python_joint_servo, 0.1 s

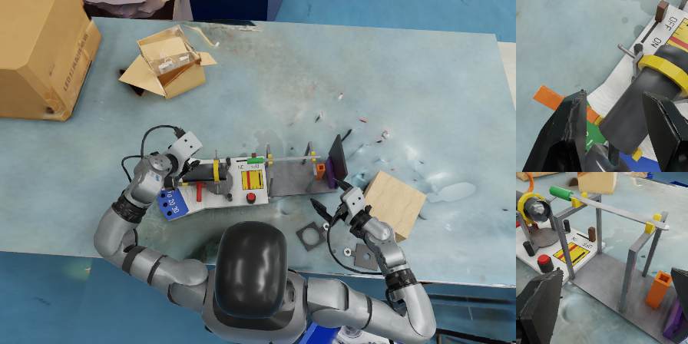R joints 18 -74 -14 -29 68 7 26, 268 -161 171, 68 68 -26, 71 -70 0, 79. L joints -65 84 -26 -16 -55 71 -31, 335 198 183, 59 -31 -74, -66 -72 -22, 40. Camera -30 9 983, 38 1 -92, 8 -100 2
right.servo_j([0.311, -1.285, -0.253, -0.505, 1.179, 0.118, 0.451])
right.gripper.move(0.079)
left.servo_j([-1.138, 1.471, -0.452, -0.272, -0.956, 1.245, -0.548])
left.gripper.move(0.040)

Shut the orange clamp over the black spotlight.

left.servo_j([-0.955, 1.286, -0.002, -0.249, -1.441, 1.529, 0.192])
left.gripper.move(0.030)
